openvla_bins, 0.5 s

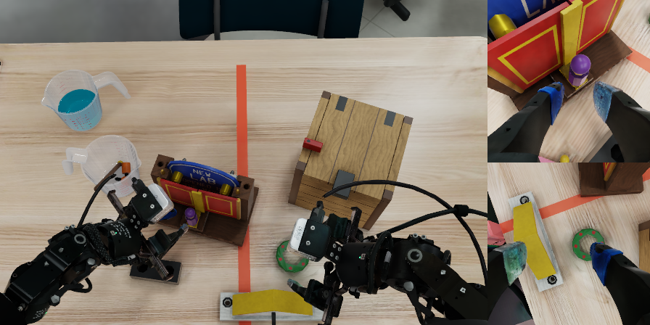R 79 146 745, -59 13 79, 33 -86 39, 55. L -105 95 837, 63 -15 76, 59 72 -35, 26. Camera 865, 0 -43 -90

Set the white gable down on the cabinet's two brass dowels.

135 154 143 127 126 82 156 128 128 128 128 128 128 72
